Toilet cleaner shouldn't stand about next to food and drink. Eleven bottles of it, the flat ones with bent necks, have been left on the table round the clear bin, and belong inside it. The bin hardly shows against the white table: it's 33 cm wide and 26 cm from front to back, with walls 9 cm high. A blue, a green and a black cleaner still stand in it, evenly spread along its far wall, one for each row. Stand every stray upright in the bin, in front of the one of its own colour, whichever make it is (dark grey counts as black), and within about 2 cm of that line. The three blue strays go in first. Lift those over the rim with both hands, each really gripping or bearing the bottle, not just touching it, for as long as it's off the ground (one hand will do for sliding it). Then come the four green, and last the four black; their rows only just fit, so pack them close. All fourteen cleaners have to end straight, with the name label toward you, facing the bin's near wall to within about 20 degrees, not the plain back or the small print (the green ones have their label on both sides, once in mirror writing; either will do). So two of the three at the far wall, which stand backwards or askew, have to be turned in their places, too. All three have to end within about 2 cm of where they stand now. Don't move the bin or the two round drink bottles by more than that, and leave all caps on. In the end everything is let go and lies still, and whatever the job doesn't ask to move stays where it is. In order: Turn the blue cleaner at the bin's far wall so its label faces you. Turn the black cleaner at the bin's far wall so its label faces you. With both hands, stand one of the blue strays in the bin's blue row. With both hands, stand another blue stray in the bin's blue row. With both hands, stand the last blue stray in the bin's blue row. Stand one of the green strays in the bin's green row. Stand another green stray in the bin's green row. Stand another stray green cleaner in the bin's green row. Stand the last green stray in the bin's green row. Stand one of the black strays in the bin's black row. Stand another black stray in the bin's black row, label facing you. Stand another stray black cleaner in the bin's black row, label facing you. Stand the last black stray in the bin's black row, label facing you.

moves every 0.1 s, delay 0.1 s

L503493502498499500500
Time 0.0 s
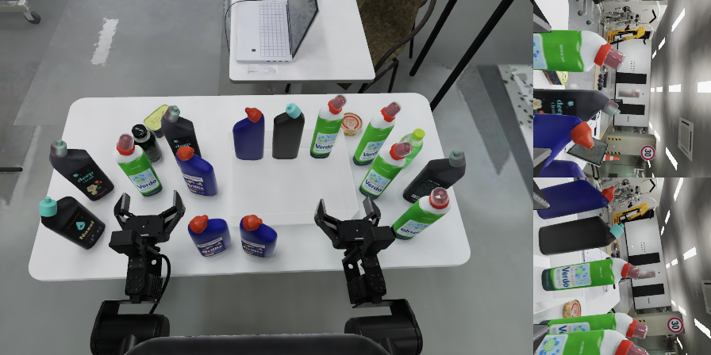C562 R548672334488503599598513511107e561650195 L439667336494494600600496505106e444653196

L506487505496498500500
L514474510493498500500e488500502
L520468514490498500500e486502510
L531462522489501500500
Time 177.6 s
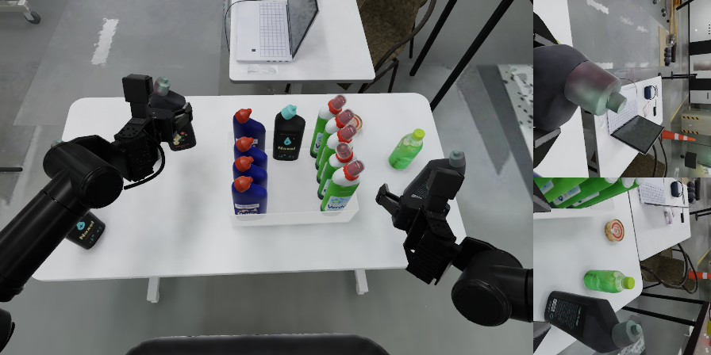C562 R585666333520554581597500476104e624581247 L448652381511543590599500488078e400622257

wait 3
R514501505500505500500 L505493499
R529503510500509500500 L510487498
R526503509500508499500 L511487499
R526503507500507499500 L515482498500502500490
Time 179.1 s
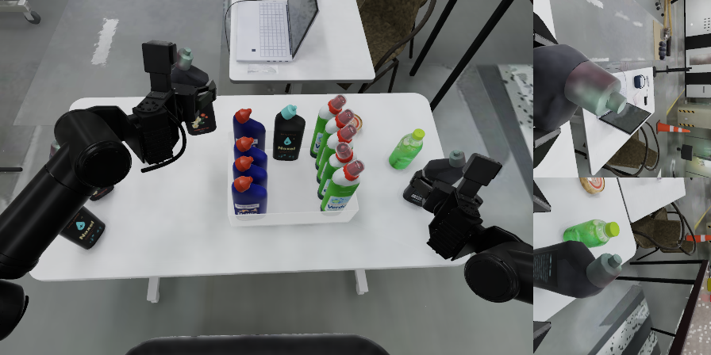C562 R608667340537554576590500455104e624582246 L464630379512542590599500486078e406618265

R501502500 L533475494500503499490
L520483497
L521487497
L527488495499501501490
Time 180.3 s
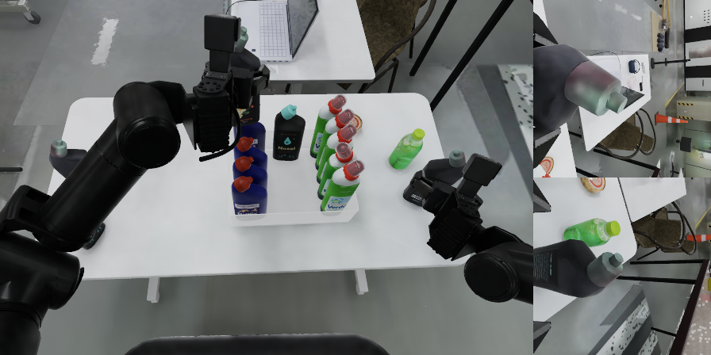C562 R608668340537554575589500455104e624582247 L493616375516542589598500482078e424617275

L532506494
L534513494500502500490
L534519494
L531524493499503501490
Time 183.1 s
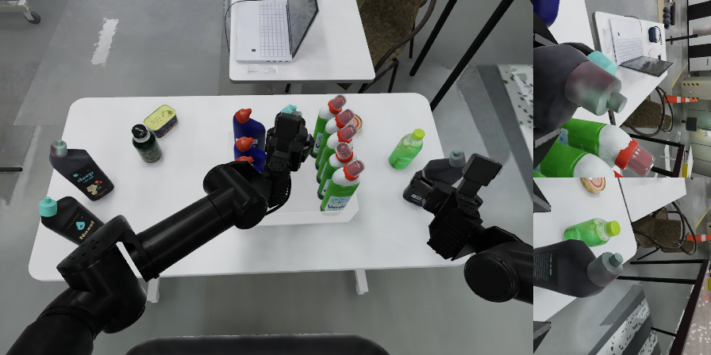C562 R608668340537554575589500455104e624582247 L522672376526542587596500471078e446627271

L502511497e502497503
L501508499
L500504500
L503502498
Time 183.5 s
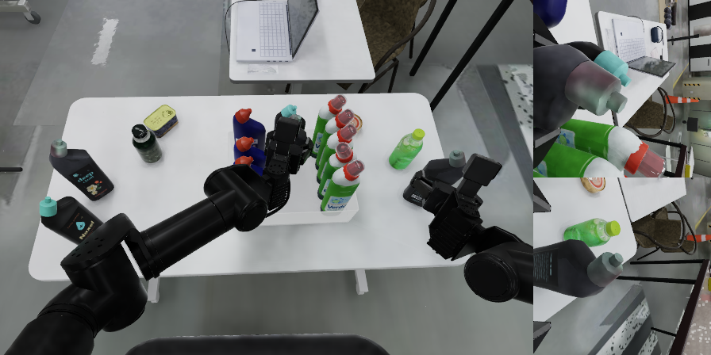C562 R608668340537554575589500455104e624582247 L522675376526542587596499471078e447627271

L502502498500501501514
L502502498500501501512
L502502498500501500510
L501506496
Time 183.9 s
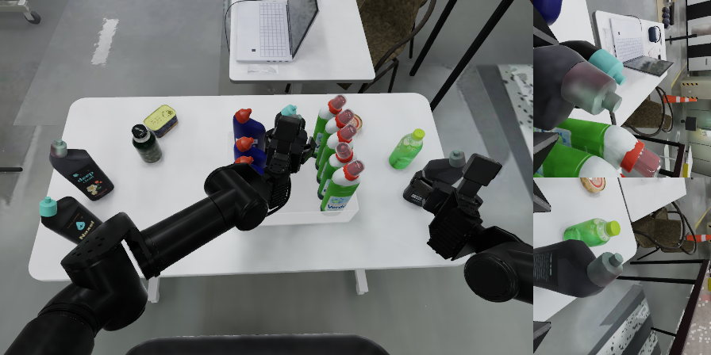C562 R608668340537554575589500455104e624582247 L523674377527541587596500471088e447626271

L500506497
L500505498
L499503499
L499503499
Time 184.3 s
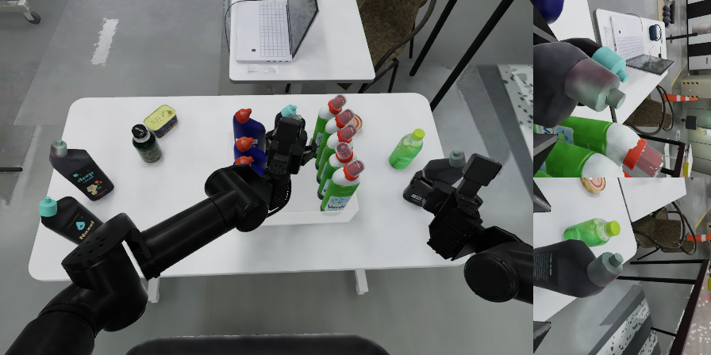C562 R608668340537554575589500455104e624582247 L523675376527542587595499470089e447627271

hold
hold
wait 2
R505506509 L495494488
R509513518500501500500 L492488476
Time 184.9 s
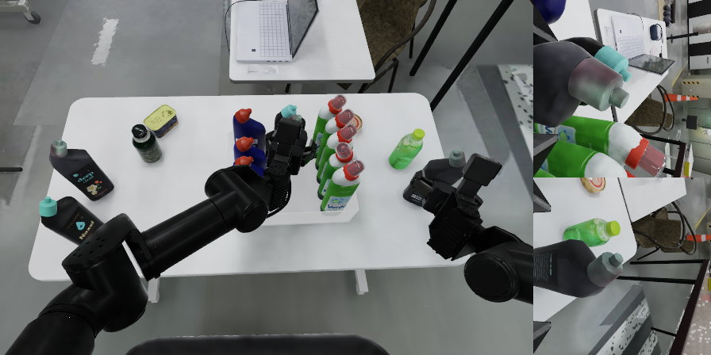C562 R609668340537554575589500455104e624582248 L522675375527542587596500470089e445627271

R512517523 L493487475
R511520525499501499500 L495490478
R510517521 L497488480499504500500
R506513518 L500485480498507501500
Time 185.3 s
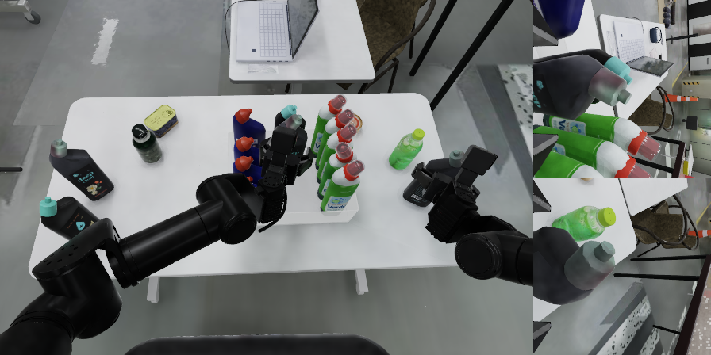C562 R614675349539554574588500453104e620584255 L520671366528543586595499469089e435628269

R504508508500499500460 L500484485499507501500
R500503502500499500460 L501484490500506500500
R499492499500500500460 L502484487499508501500
R499482498500499500460 L503482484498511501500
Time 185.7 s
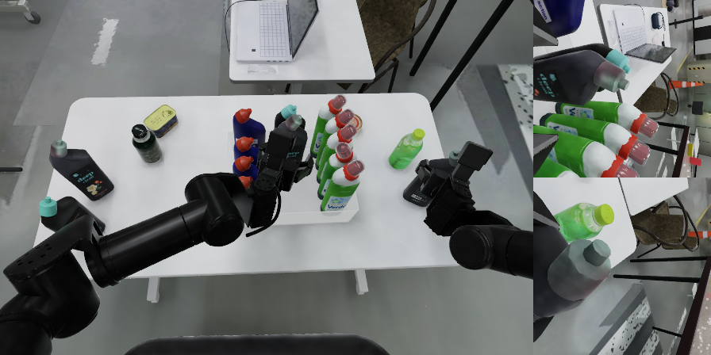C562 R615677352539555574589500454077e618585257 L520666358537546581591500459089e426625269

R496477496501495500460 L504478480498515501500
R495475495502493500460 L504478476498517502500
R490474488502489500490 L505481475499518502500
R486470485502485500490 L506484475500519502500
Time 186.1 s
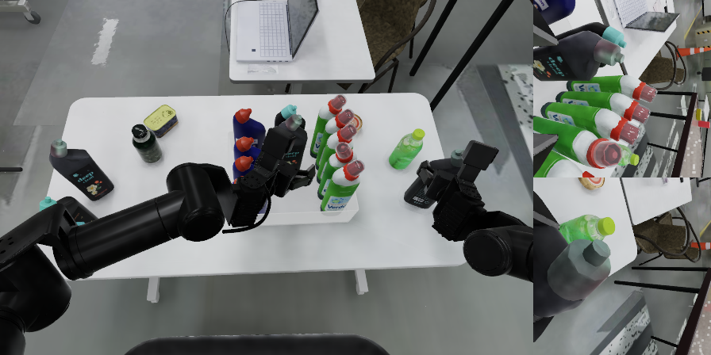C562 R612671349531556577593499463077e622582251 L522660349552550569581499441089e419621270

R493478491502491501490 L502491486500511501500
R494477492502491501490 L502493488500511501516
R484475487502484500490 L506496479500517501516
R482474484503483502490 L506497479501519501512
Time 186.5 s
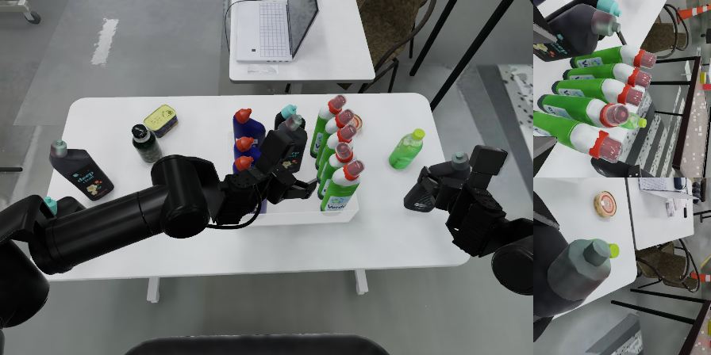C562 R606665342515556581599498483077e628580237 L524657341565552556566499425097e414616271

R484475486503484502490 L506500479500519501500
R482480487502484501490 L505502483501515501500
R481481490503483501490 L504503487501512500500
R480486491503482501490 L505504488501511500500
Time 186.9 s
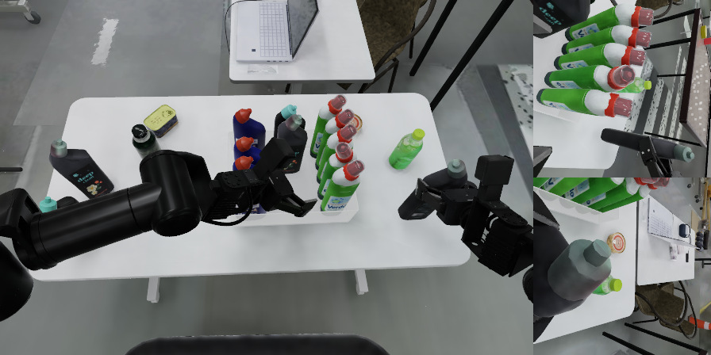C562 R597659334492557582599499510077e631585219 L527658332576552538545499411105e411612272

R481491491502483501490 L503504492501510500500
R479496490502483501490 L504505488501513500500
R478500490502482501490 L505507484501516501500
R478504491501482500490 L504509481500517501500
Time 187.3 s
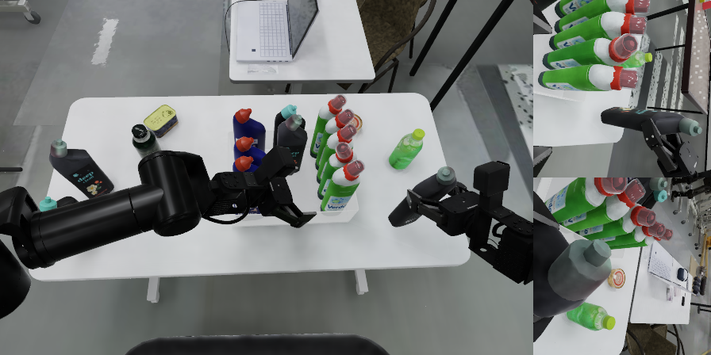C562 R588658329469555578593500537077e631587214 L529661326582552523527499404105e410611272

R478506493501482500490 L504509480501518500500e505503501
R476508492501481500490 L500510480501518501500e504503500
R476509492501481500490 L498510479500517501500
R475509492500481500490 L494508484500513501500
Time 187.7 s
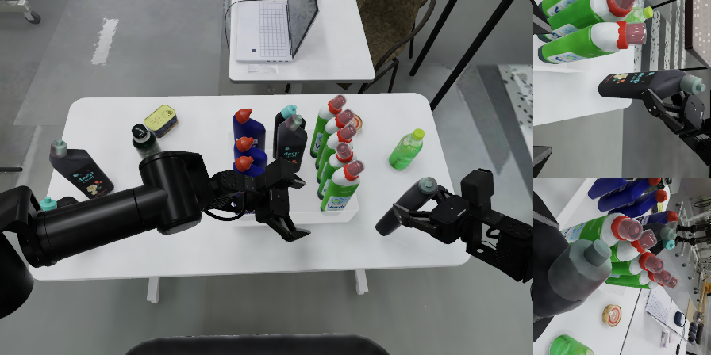C562 R579661325449554567580500561077e631586218 L530665317585553500500499400105e411611273

R474509492500480500490 L491506488501510501500
R473509492501480500490 L494502495501505501500
R472510491501481499490 L498500501
R469510490500481499490 L501498502
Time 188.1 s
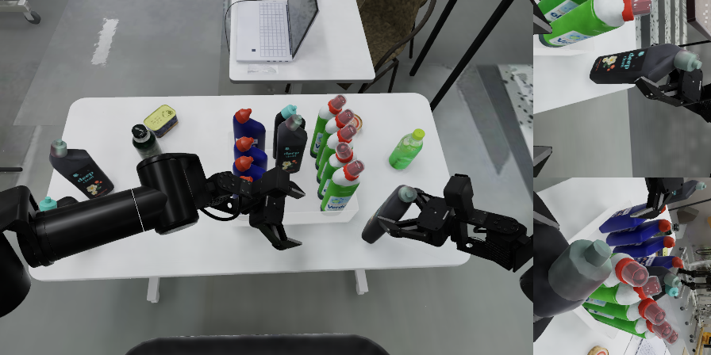C562 R569665321433554550560500580077e630582229 L527667312583554490489499401105e411611273

R468508491500480500490e489490543
R467508492500480500490e486492544
R466508492500480499490
R463506492500480500490
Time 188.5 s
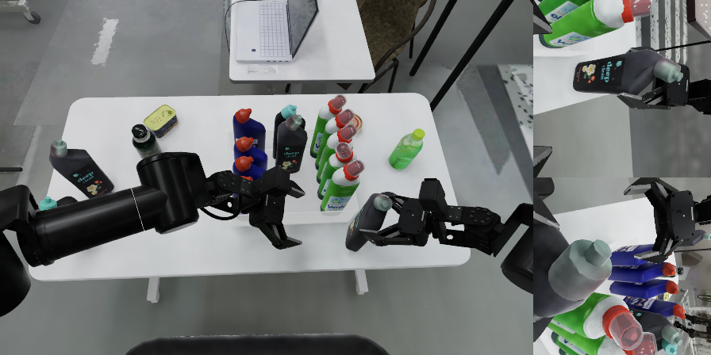C562 R556669316422555530536500593077e625579245 L527667313583555490489500401105e411611273

R464505493501481501490
R475503497501488500490
R480502497500491500490
R480500497501490501490
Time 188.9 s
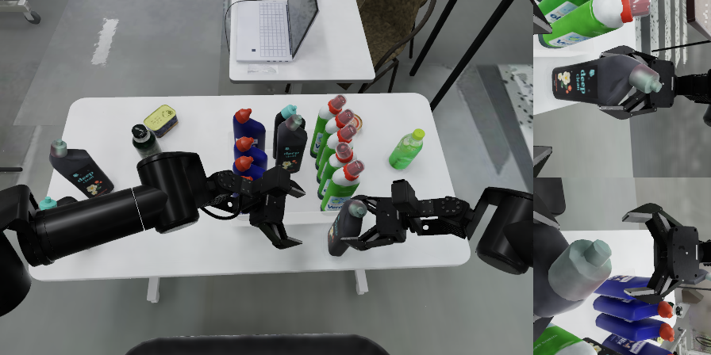C562 R545672313417555512515501599077e619580256 L528667313583555490489500401105e411611273

R479499498501490501490
R483500499500493500490
R488499500501495501490
R490498500501496501490
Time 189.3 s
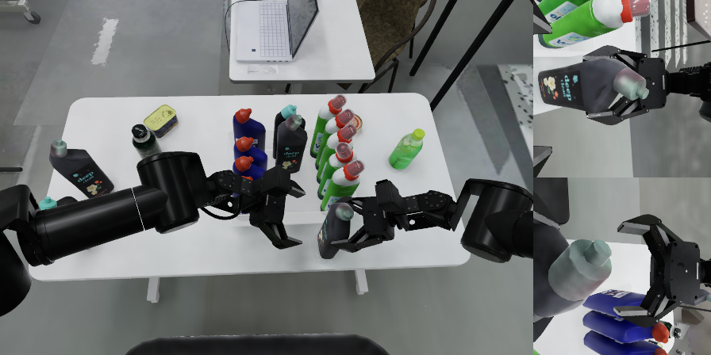C562 R539673312416555502503501600077e615581262 L528667313583555490489500401105e411611273

R491498500501496501490
R490497500501496501490
R490497501501496501490
R490498500501496501490
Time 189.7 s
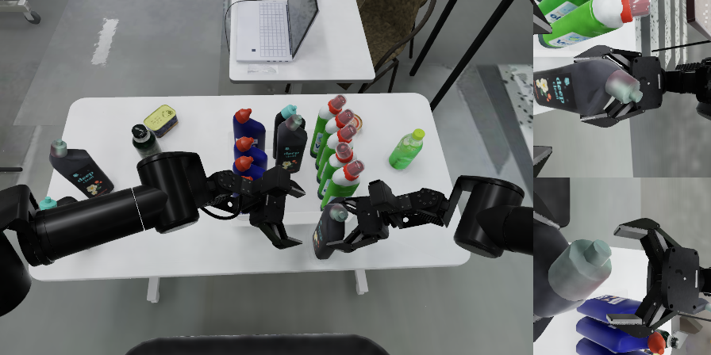C562 R536673311416555498498501600077e613582264 L528667313583555490489500401105e411611273

R492498501501497501490
R495497501
R497496502
R498496502
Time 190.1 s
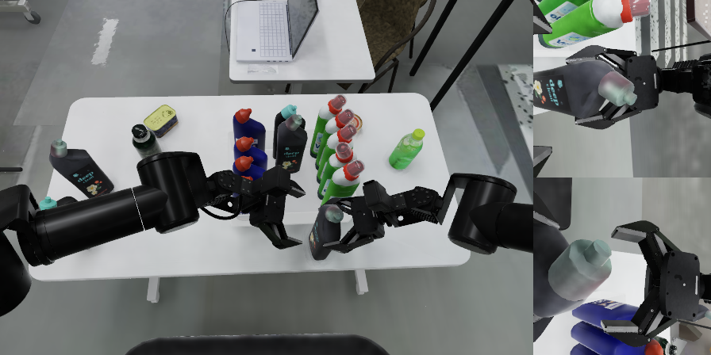C562 R534674311416555495495500600077e612582266 L528667313583555490489500401105e411611273

R498496502
R498496502
R499497501
R499498501
R499498501
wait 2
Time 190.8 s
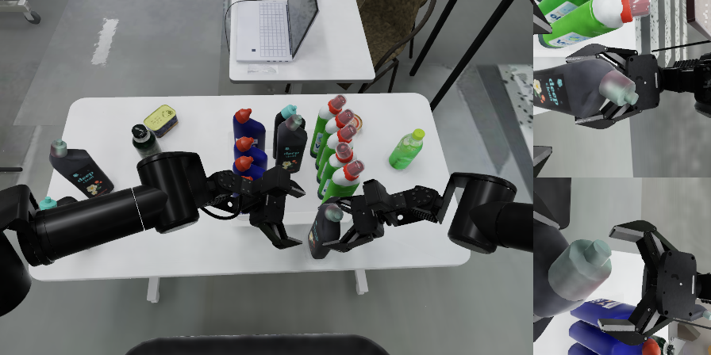C562 R534673311416554495494500600077e612582266 L528667313583555490489500401105e411611273

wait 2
R500503500
R500507500500501500490
R501510500499502499490
R501508499
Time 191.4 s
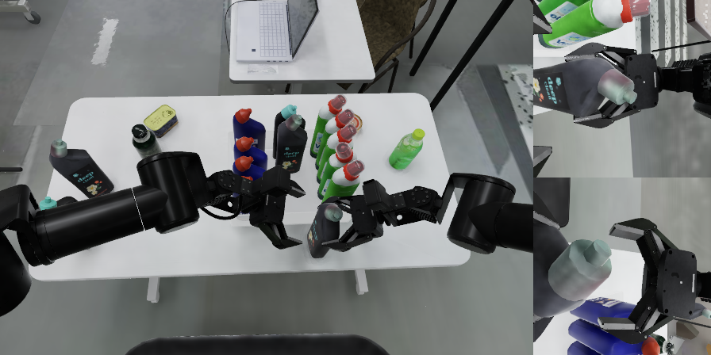C562 R534674311416554496495499600077e611583266 L528667313583555490489500401105e411611273

R501508499
R501509499
R500508499
R500505499
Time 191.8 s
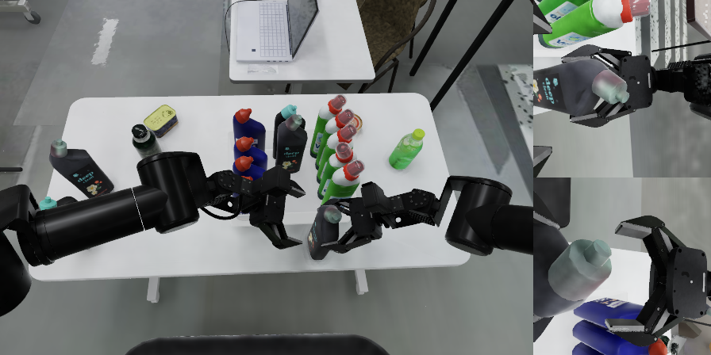C562 R534676311416554497496500600077e611584267 L528667313583555490489500401105e411611273

R500503499
R500502500500501500528
R500502500500501500528
R501502499500500500524
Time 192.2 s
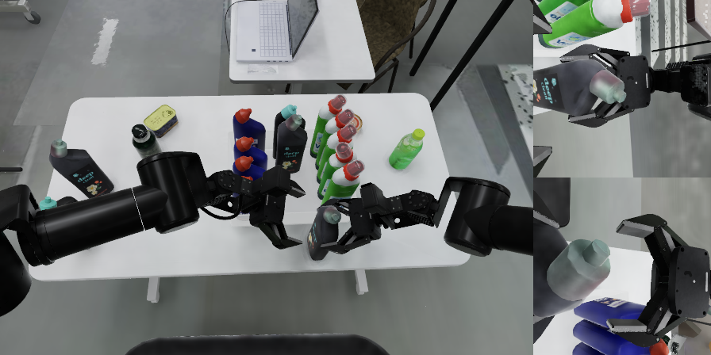C562 R533677312416554497497500600087e610584267 L528667313583555490489500401105e411611273

R502504497500500499508
R502503498
R501502499
hold
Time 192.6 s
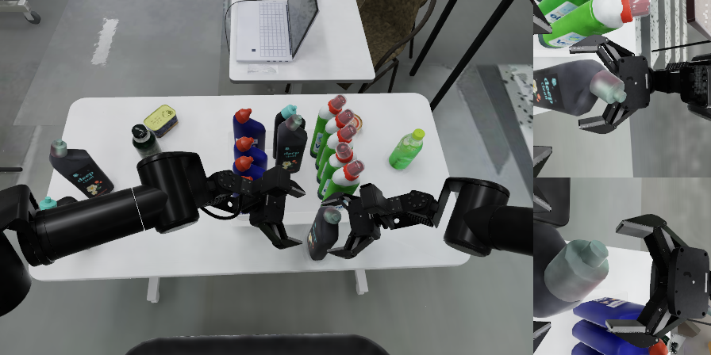C562 R533677311416554497497499600104e611584266 L528667313583555490489500401105e411611273

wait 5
R512492500
R524485500
R525483502 L510507499500498500500
R520485502 L520513498500496500500
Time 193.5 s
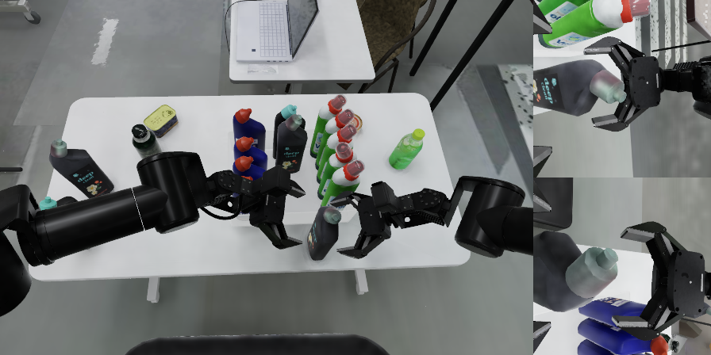C562 R539674311416555497496500600104e613582264 L528667313583555491489500401105e412611273

R518483502 L527519494
R519479502 L528521494499498500500
R519474502 L524519495
R519471502 L519515495
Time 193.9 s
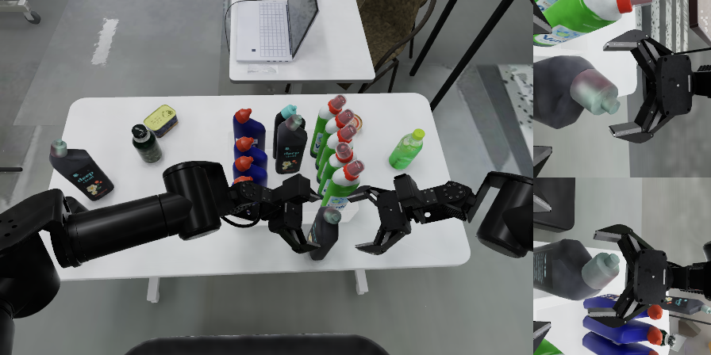C562 R547667311416555497496500600104e618579259 L538673313584554494493500400105e420615274

R512481503 L509509498500500500460
R504492503 L503504498500500500460
L500502500500500500460
L500502500500500500460
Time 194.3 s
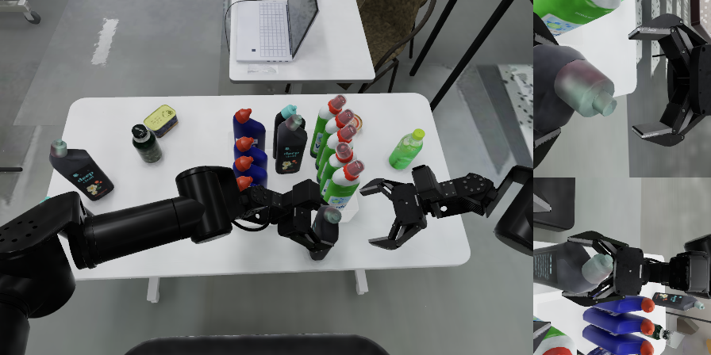C562 R551661312416554498497499600104e620576254 L542676312584554494493500400077e424617275

L499502499500500500460
L499502499500500500460
L499502499500500500460
L499495500
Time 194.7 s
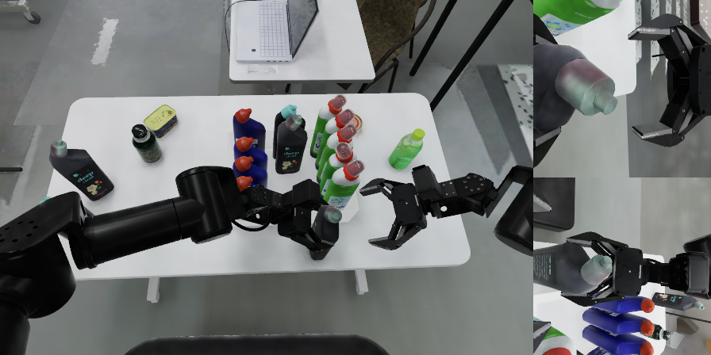C562 R551661312416554498497499600104e621576254 L542676312584554494493500400076e424617275

L499489500
L500476500
L502463501
L505456503502500498490
